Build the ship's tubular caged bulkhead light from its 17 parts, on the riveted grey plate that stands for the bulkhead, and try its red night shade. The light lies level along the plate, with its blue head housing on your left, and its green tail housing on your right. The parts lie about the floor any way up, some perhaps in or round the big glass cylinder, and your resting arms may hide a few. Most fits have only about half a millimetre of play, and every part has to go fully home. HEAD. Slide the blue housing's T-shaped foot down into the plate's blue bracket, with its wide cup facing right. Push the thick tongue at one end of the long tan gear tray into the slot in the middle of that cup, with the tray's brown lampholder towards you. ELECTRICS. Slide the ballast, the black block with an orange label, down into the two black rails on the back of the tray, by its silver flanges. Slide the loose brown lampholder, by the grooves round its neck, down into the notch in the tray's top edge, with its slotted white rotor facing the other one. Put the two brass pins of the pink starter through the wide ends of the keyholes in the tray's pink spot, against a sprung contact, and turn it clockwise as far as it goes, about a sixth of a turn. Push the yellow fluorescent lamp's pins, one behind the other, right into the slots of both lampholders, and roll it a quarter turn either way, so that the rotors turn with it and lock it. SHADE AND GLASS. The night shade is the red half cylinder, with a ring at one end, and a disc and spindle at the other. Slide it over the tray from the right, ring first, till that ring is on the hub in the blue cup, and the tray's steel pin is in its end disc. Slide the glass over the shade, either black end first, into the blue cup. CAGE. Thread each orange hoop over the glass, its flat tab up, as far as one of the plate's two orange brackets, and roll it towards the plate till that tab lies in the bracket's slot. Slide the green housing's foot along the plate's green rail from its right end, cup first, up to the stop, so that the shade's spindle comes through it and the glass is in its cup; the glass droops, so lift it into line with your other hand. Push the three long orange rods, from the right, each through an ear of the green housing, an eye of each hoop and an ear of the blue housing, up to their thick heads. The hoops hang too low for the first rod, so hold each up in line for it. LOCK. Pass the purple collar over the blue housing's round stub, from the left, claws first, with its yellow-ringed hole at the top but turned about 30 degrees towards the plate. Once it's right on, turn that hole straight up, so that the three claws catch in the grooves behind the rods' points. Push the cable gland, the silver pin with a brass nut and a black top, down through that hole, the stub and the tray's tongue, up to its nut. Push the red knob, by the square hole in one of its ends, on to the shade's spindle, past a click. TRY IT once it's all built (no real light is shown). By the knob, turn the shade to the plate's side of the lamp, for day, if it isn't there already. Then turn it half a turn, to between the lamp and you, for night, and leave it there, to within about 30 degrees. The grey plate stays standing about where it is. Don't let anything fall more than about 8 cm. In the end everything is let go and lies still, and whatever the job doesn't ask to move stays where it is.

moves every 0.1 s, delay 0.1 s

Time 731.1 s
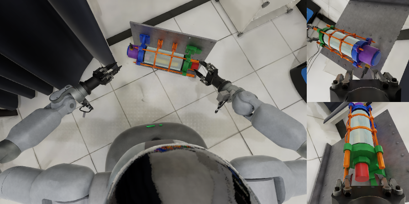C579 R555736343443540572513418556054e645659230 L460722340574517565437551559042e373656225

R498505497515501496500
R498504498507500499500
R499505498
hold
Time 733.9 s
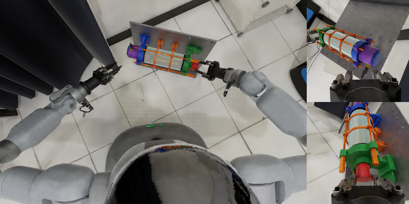C579 R555736342437566540522465591034e644660237 L460722340574517565437551559042e373656225

R497499500480500506490
R496499500481500506490
R496499500481500507490e486521522
R496499500480500507490e485521524
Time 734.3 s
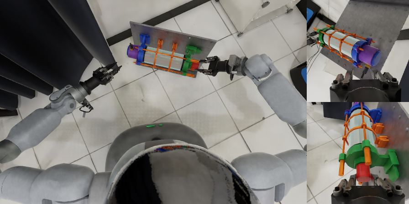C579 R555736343432571520523495597034e639666245 L460722340574517565437551559042e373656225

R496499500480500507490
R496499500480500507490
R496500500481500507490
R496500500482500507490
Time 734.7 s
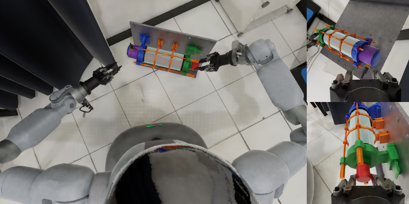C579 R555736343427569500523524594034e633671256 L460722340574517565437551559042e373656225

R496499500485500505490
R496499500488500504490e493493523
R496499500494500503490e498492514
R497500499
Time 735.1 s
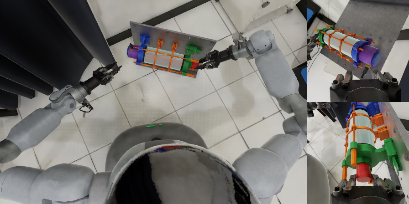C579 R555736343424565489522540589034e630671263 L460722340574517565437551559042e373656225

R497499500
R497499500
R497499500
R497499500
R497499500
R497499500
R497499500
R497499500
R497499500
R497499500
R497499500
R499499500
R500500500
R500500500500500500516
